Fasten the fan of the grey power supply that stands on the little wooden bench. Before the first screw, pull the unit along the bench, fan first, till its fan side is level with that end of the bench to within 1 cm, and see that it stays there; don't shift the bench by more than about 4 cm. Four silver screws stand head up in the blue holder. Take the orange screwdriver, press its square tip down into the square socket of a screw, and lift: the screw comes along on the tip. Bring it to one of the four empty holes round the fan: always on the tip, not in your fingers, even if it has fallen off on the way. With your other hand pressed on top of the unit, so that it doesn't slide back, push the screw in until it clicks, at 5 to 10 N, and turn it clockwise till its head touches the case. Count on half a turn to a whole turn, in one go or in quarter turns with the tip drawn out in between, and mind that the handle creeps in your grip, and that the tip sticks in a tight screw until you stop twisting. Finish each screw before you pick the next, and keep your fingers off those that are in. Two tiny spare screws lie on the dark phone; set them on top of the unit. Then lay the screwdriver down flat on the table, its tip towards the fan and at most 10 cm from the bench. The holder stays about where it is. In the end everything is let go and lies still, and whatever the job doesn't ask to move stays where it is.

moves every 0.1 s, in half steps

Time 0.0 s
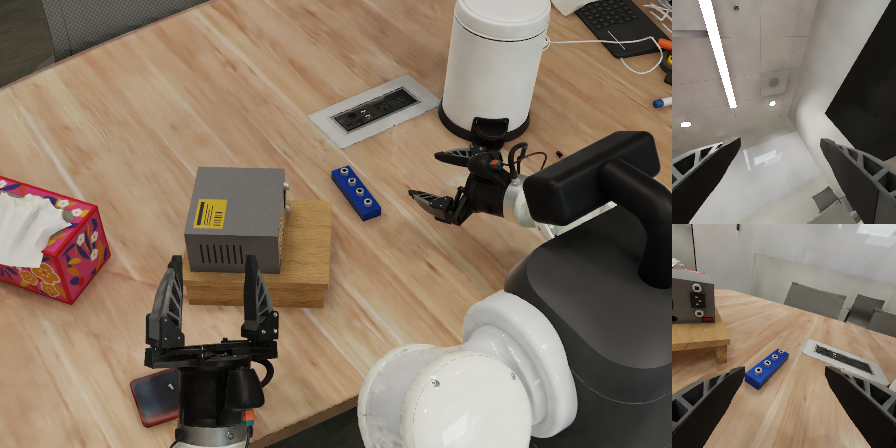C546 R535739512423526558554479581081e619726402 L466666400503432573580545539082e518706296

L496508514491500506500
L492516531484500511500
L483530558471502524500
L479542579458504533500e433520531
L471546591453504537494e418516536
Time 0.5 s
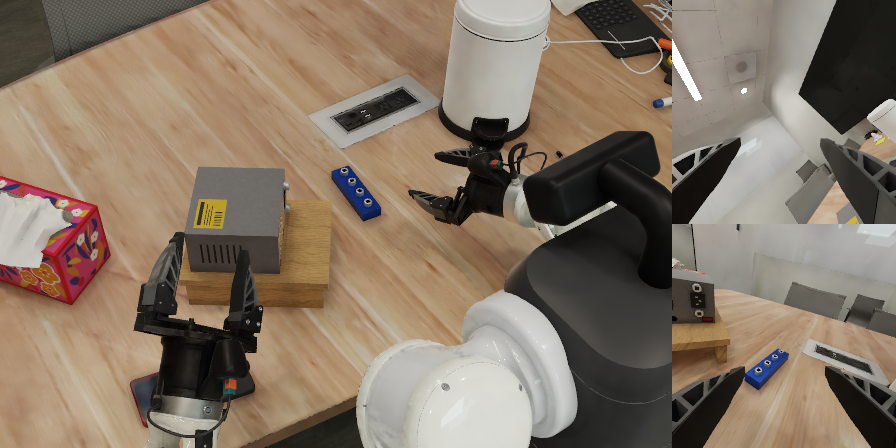C546 R535739512423526558554479581081e619726402 L462675414514456589571567522081e507708299

L469544594452502538494
L470548597448504541494
L473548599448504541500
L473550599448504541500
L474550597449506539500
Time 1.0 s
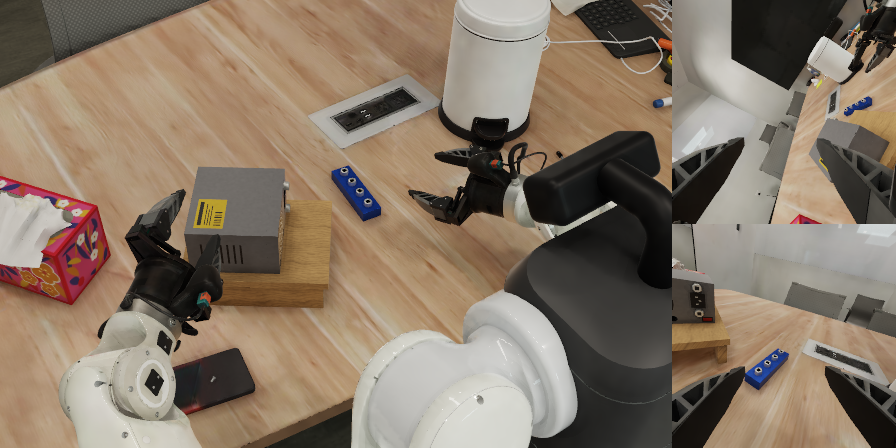C546 R535739512423526558554479581081e619726402 L454690440523508597542589482074e479701310

L471550598448506541495
L470550599445504541495
L468548598448504541494
L469544601448506541500
L471538605450504537500
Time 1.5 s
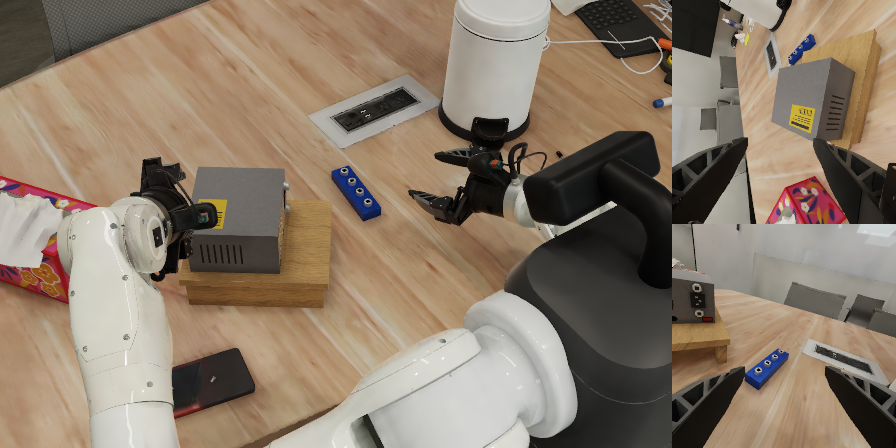C546 R535739512423526558554479581081e619726402 L445707463512562578510577437067e458689340

L476532608453504537500
L478536607453506537495
L479538605450506537495
L483532586457504530500
L488524571466502524500
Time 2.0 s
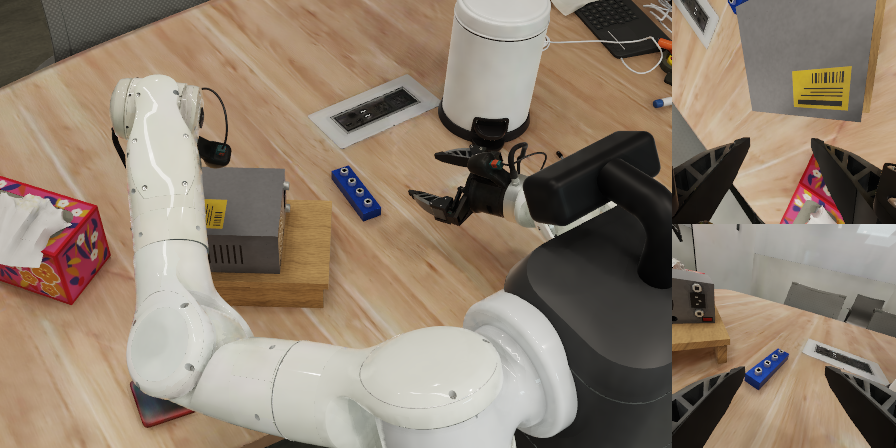C546 R535739512423526558554479581081e619726402 L438718487490589545488544411063e462680381

L486520548477500518500e536442585
L495516535483502513500e531450563
L490506515490500508500
L498500506
hold
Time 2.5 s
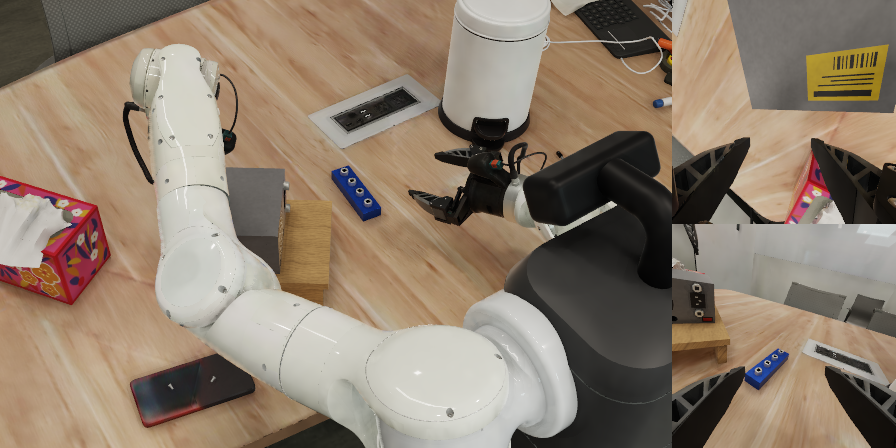C546 R535739512423526558554479581081e619726402 L437721493484592536484533407063e468673393

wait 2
L498516499
L498532499
L498556496
L498568496500502500500
L508558495
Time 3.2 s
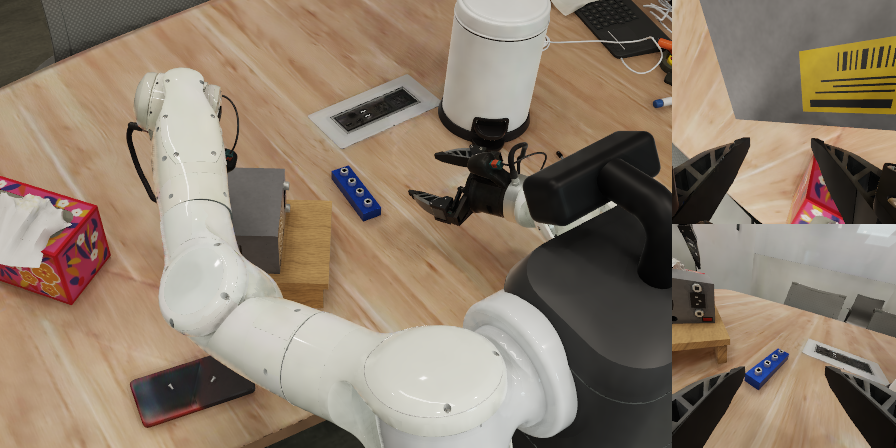C546 R535739512423526558554479581081e619726402 L436731493484592537484534407063e468676392

L518542495
L527522498
L533510497
L542504498
L552504497
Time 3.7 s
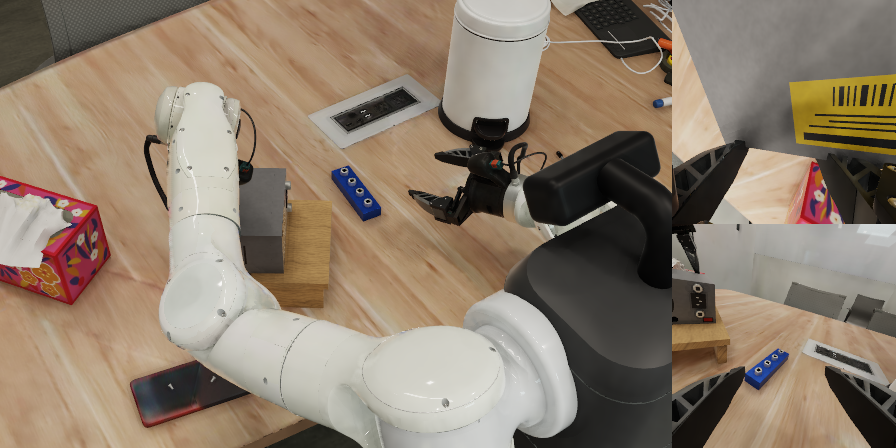C546 R535739512423526558554479581081e619726402 L443734492482591536485534407063e468680390

L562506499
L562506499
L562508499e498502496
L562508499e498498496
L552506497
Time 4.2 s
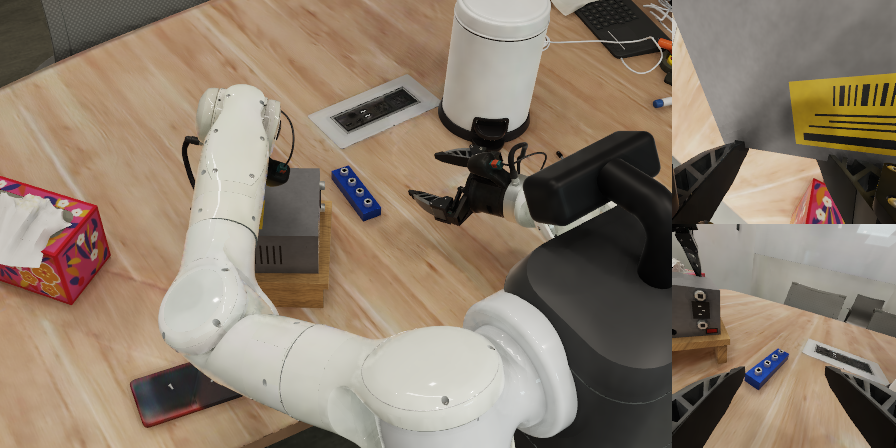C546 R535739512423526558554479581081e619726402 L456734492483591537484534407062e467682389

L540504497
L525506497
L515506498
L511506498
L511506498
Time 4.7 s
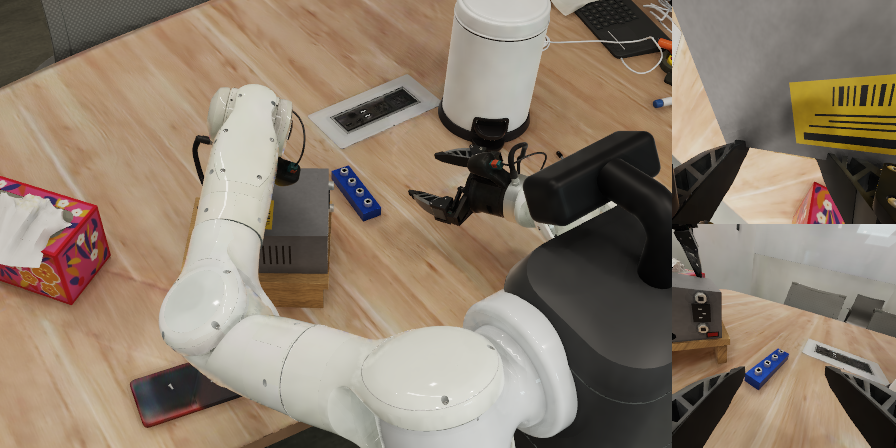C546 R535739512423526558554479581081e619726402 L459734492483591537484534407062e468682389

L508506498
L506506499
L506506499
L506506499
L506506499
L506504499
L504502500
L503502499
hold
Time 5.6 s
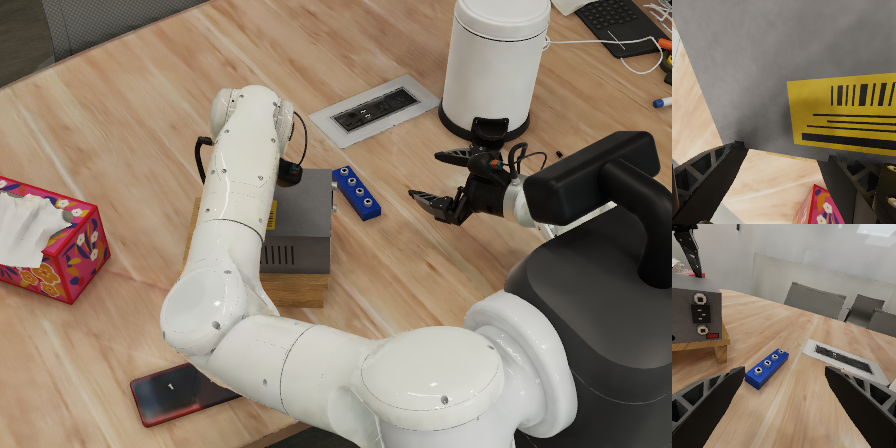C546 R535739512423526558554479581081e619726402 L459735492483592537484534407062e468682389

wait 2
L491496499
L479492499498498499500
L479462499
L483430501
L519436496493522507500
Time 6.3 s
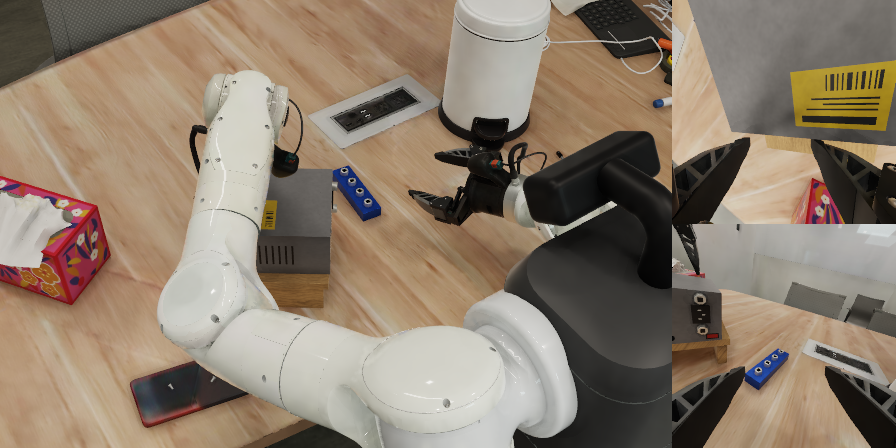C546 R535739512423526558554479581081e619726402 L460729490485593533481530407062e467679390

L553462484483544513500e492458509
L576482477477554514508e496456514
L578488474475558517508
L569492477478552517509
L564492481481544512505
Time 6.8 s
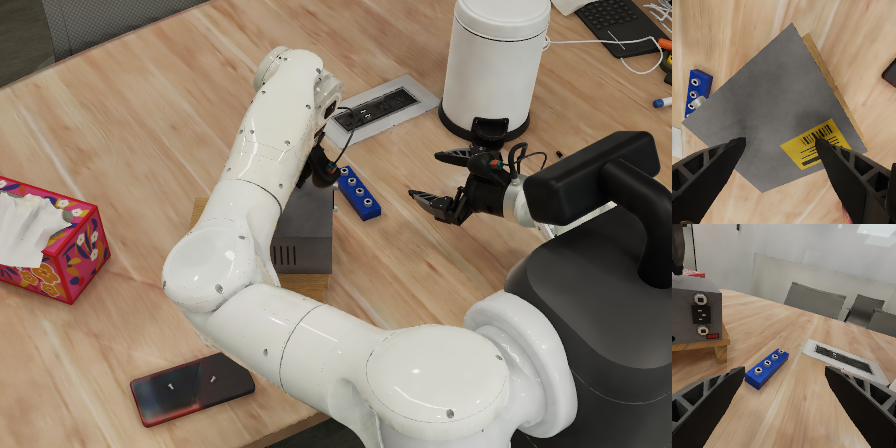C546 R535739512423526558554479581081e619726402 L480727483488598518436506423072e468672394

L540492490487530509500e505460518
L521492497493518507500e502460511
L500490500498506506500
L495490504
L494492506
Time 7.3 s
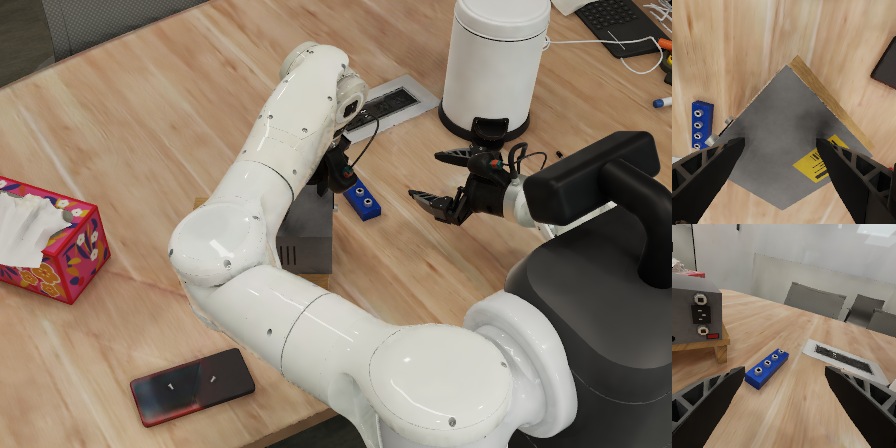C546 R535739512423526558554479581081e619726402 L485727482486598514427500432073e469667397

L491492506
L491492506
L493494503
L496496502
L496496502
L499498502
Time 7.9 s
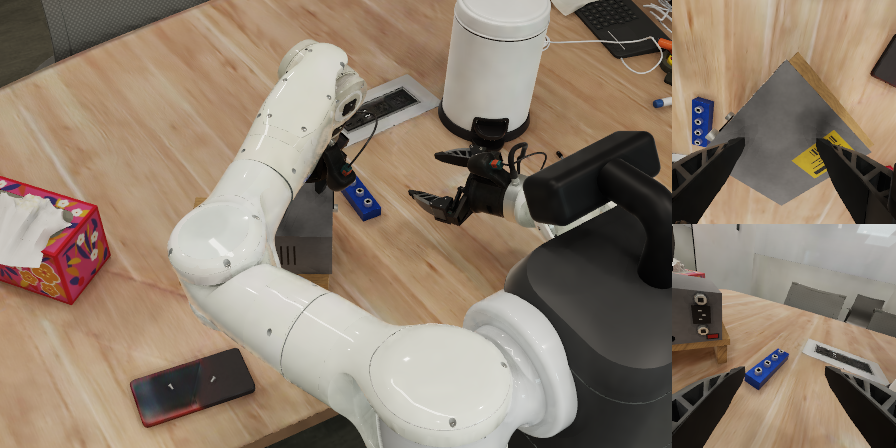C546 R535739512423526558554479581081e620726402 L484726482486598515427500431073e469666397

hold
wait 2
R506502502e506498499
R522508502499504502500e518496497
R546518506496508502500e538490493
R571526507494512501500e558482491
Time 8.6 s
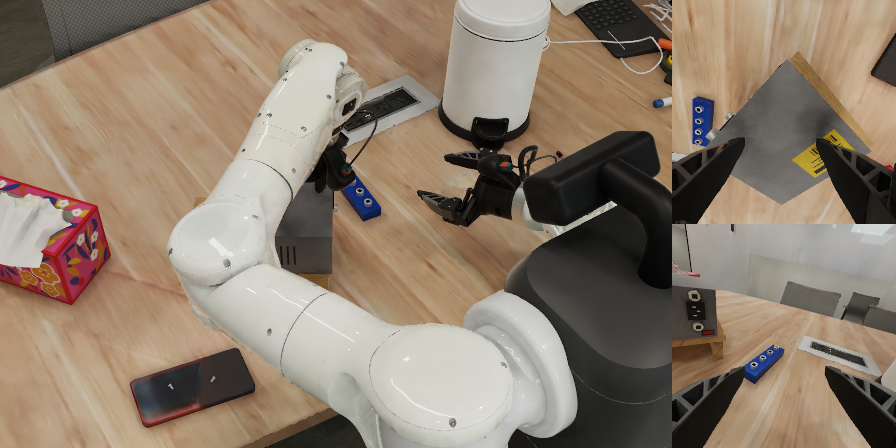C546 R541741512425525561558482579081e625724401 L484726482486598515428500431073e469666397

R591530510494514501500e572474491
R605532510492516502500e582466490
R618532511490520501500e588456492
R626530514490522501500e591446494
R629526513488524500500e590436500
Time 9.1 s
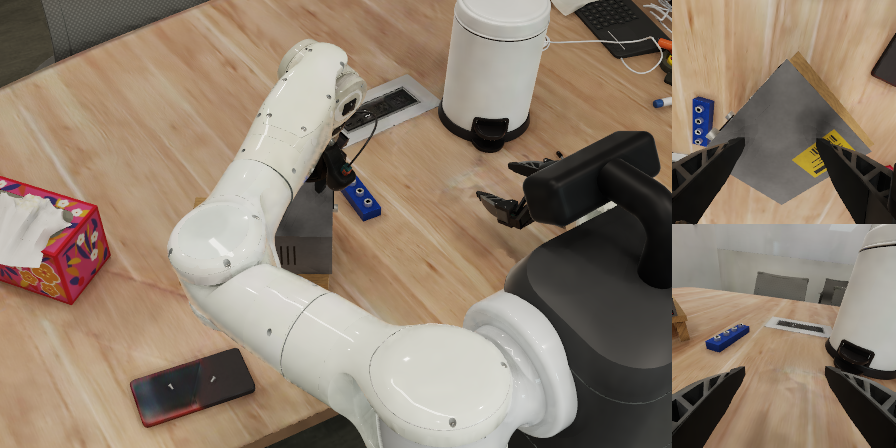C546 R569747516436528571572490569081e646713400 L484726482486598515428500431073e469666397

R631524514487526499500e585430504
R625520513487526499500e577424509
R619518514487526499500e569422518
R610518513485526498500e559422523
R600518511486524496500e548426525
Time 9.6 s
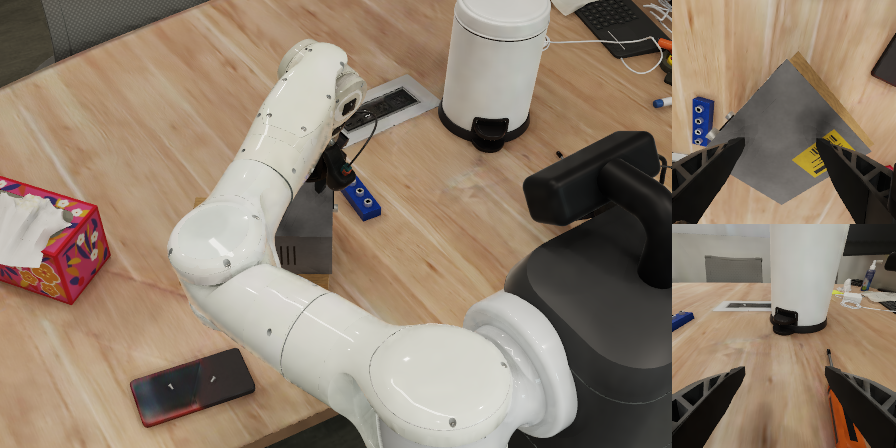C546 R600751521455537581587498549081e663695404 L484726482486598515428500431073e469666397

R585516509488522497500e538434526
R572516505489520495500e528442527
R557514503489516495500e520452524
R541510502492510497500e512466519
R522506502497506498500e507482511
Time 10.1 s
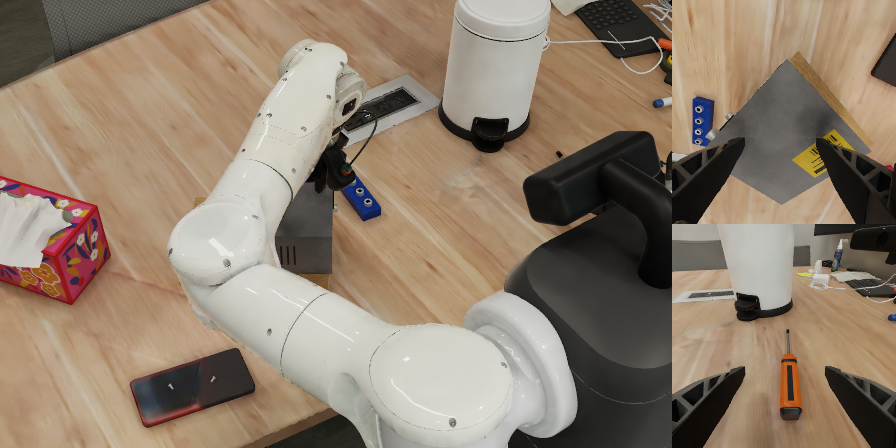C546 R615754522468545583593500536081e669682410 L484726482486598515428500431073e469666397

R511504502e501492506
hold
hold
hold
hold
R498506506500500500489
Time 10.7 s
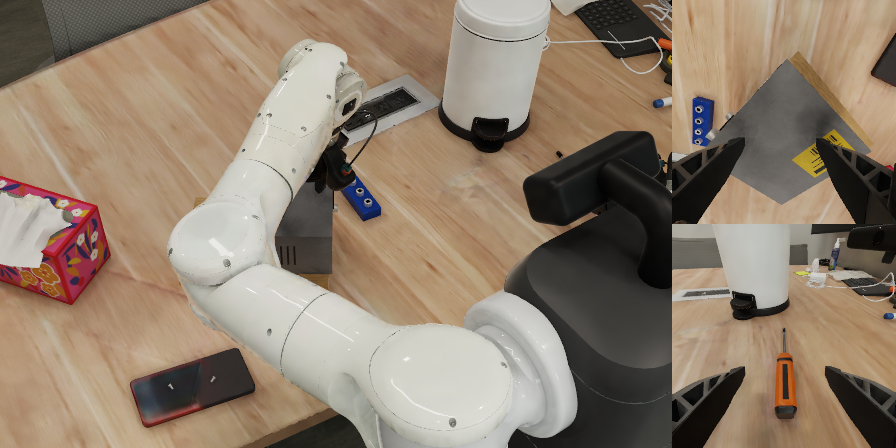C546 R616755523469546583594500535079e669682411 L484726482486598515428500431073e469666397

R495512516500500500489
R492516523500500500479
R491516525502500501484
R489524529502500501480
R487530532500500500487
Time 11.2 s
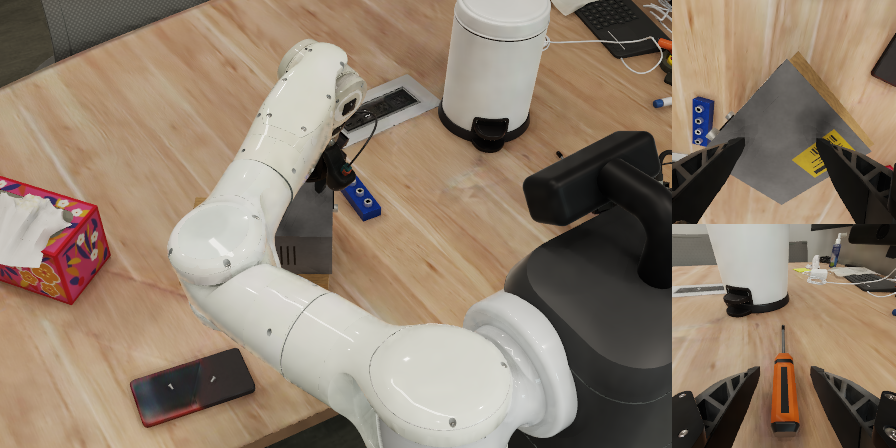C546 R614760528469546583594500535049e667686416 L484726482486598515428500431073e469666397

R488530526500500500487
R493528519500500500492
R495528511
R495520511
R497510505
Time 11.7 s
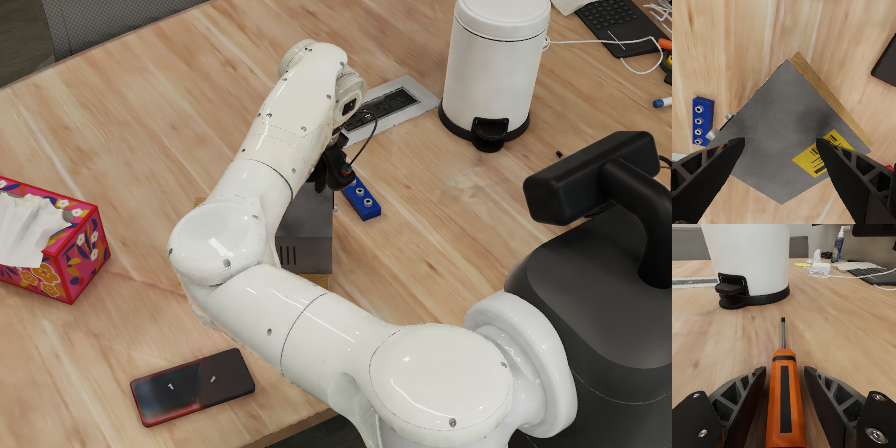C546 R613766532469546583594500535038e663692419 L484726482486598515428500431073e469666397

hold
R497500501502500501462
R497500501502500501462
R498500499500500500476
R498500499500500500477
R500500500500500500477
R500488500
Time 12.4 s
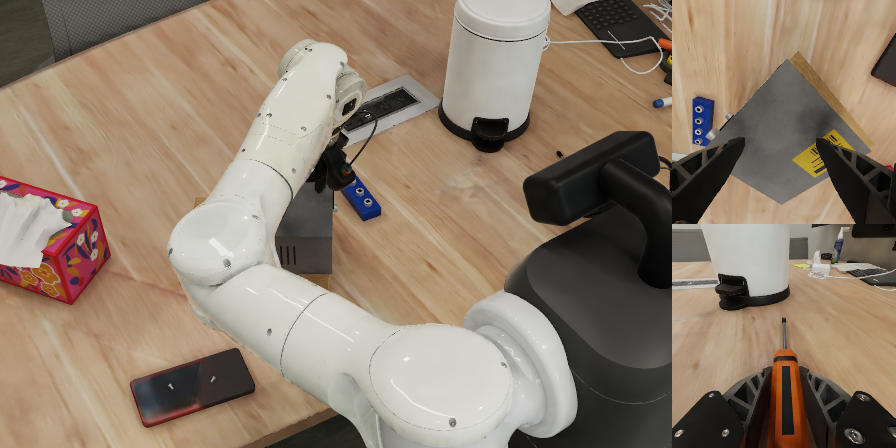C546 R612766532469545584594500535024e663692419 L484726482486598515428500431073e469666397

R500474500
R499454502
R501442503
R499454502
R499470502
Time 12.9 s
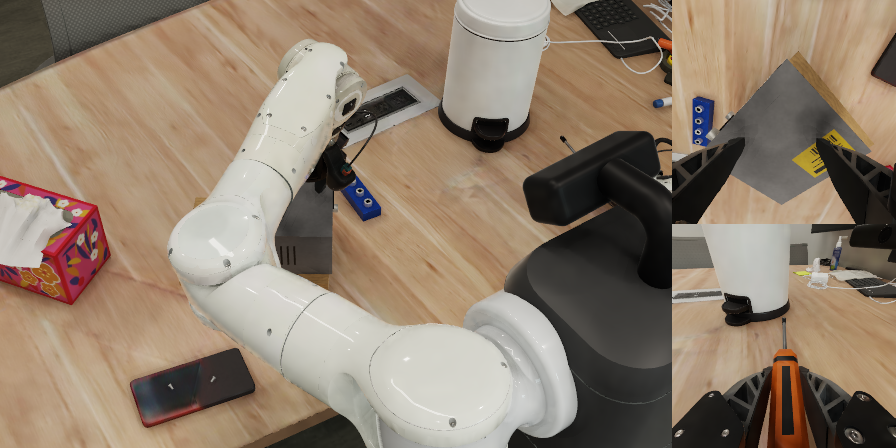C546 R612757532469545584594500535024e666686418 L484726482486598515428500431073e469666397

R500486500
R502492501
hold
hold
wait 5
R496498500502494494490
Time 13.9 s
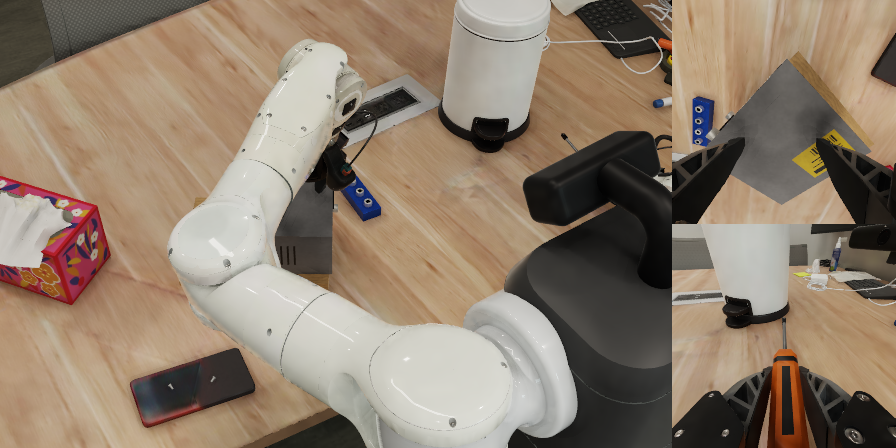C546 R612755532469545584594499535024e667684419 L484726482486598515428500431073e469666397

R489496498505486489490
R477492495509472475490
R470490491514460464490
R462484493515454457490
R458484495516454456490
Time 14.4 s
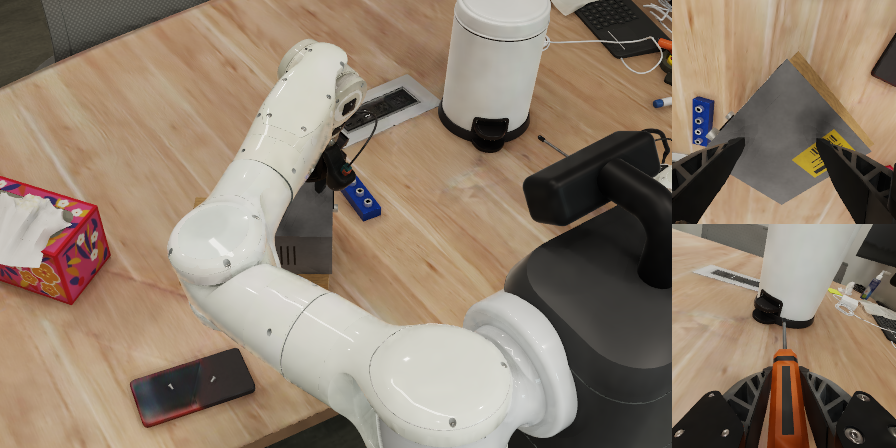C546 R605752531457547577574469560024e668675426 L484726482486598515428500431073e469666397

R452476501516454456490
R452474501515454457490
R447470505515452457490
R445470508516452456490
R436464512518454457490
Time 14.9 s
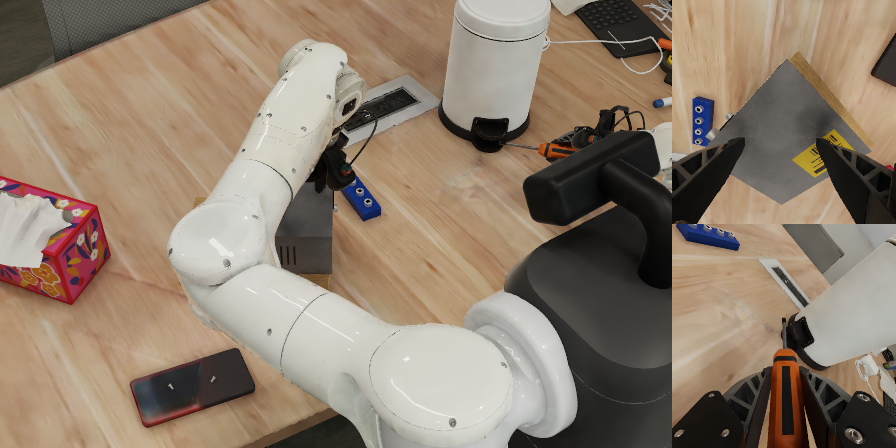C546 R591744532447556564524438575024e664661439 L484726482486598515428500431073e469666397

R432462514518454457490
R425462514518452457490
R424460516518454457490
R418460517518454457490
R413460518518452457490
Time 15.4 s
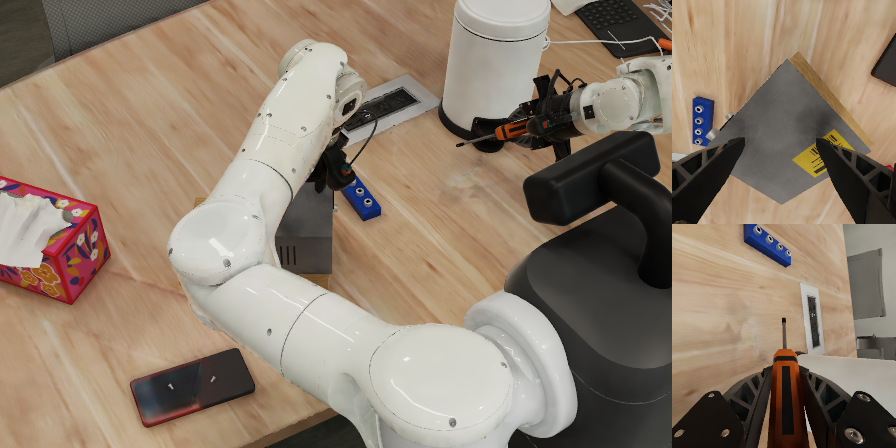C546 R571735535448569550465429561024e649645454 L484726482486598515428500431073e469666397

R407464517519452455490
R405468516519454455490
R397470513516452456490
R396470515516452456490
R392474514518454457490
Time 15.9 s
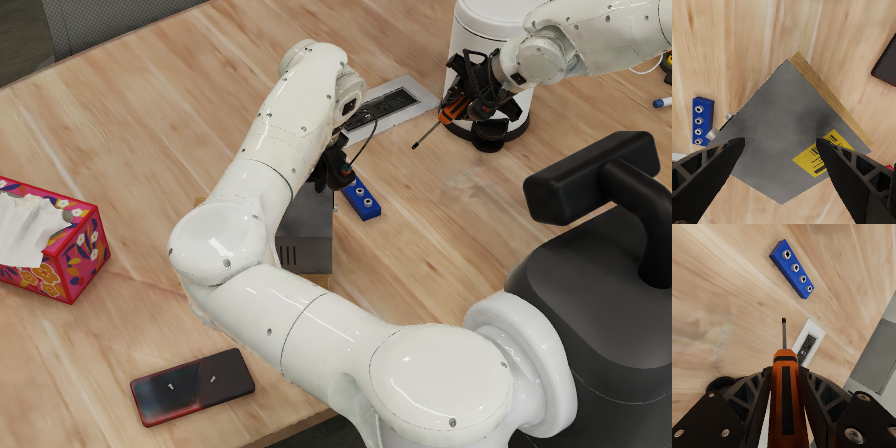C546 R545727538459582540419447525024e620631465 L484726482486598515428500431073e469666397

R389478515520454458490
R385482510519454455490
R386484508519454455490
R384492504520454458490
R386500504520456458490
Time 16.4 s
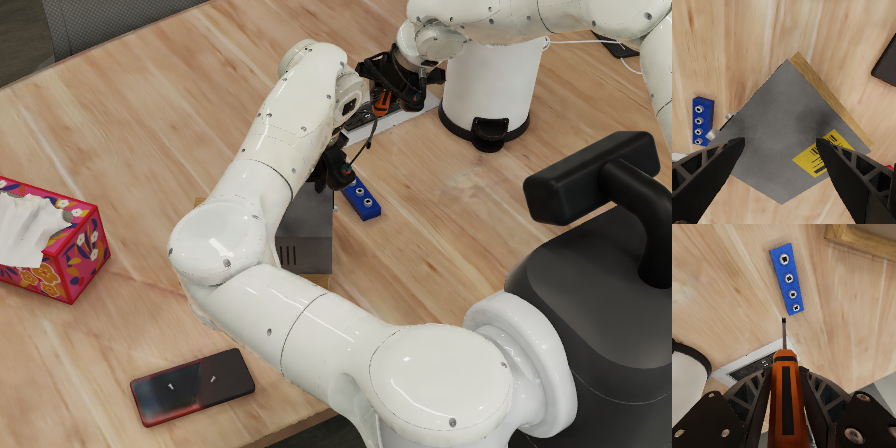C546 R515724539476589540404484479024e585631465 L484726482486598515428500431073e469666397

R406522499515464465490
R426538501512472474490
R469540504507486485490
R491530506
R507512511
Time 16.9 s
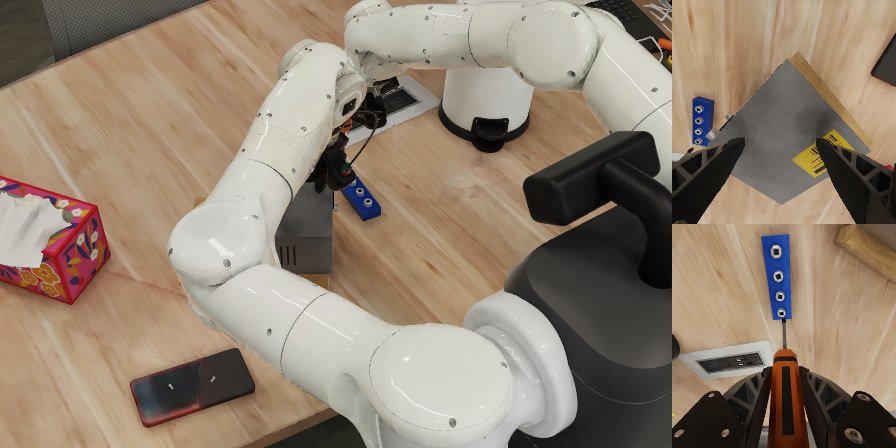C546 R502732538483589542408500462024e567643461 L484726482486598515428500431073e469666397

R505502508
R503498507
R504498505
R504496505
R502498504
R501496506
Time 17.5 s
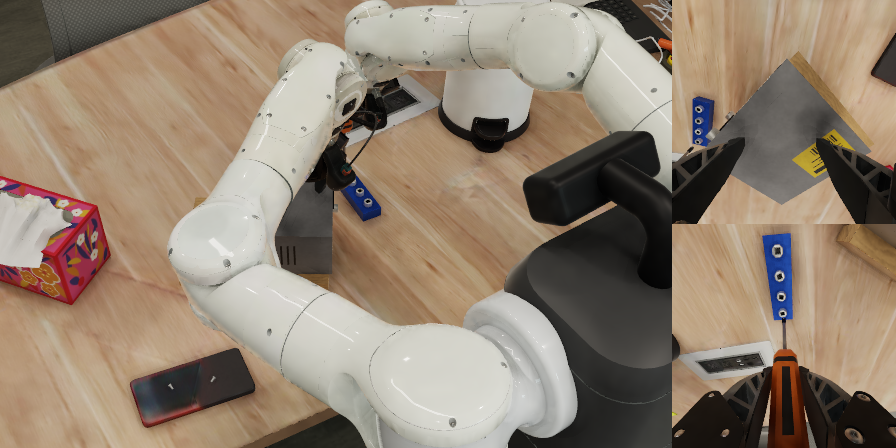C546 R502732538483589542407500462024e567643462 L484726482486598515428500431073e469666397

R502498504
hold
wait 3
R500500500500494500490
R500500500500490500490
R503502499498482499490
